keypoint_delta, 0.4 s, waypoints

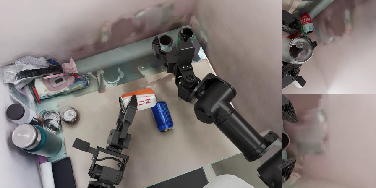R 100 836 504, -18 31 93, 98 1 19, 79. L -32 806 249, 28 -6 96, 30 -94 -15, 61. Camera 1023, 0 95 31, 100 0 0

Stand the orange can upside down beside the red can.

R500500500496500499504499501 L509498540459451482504418502
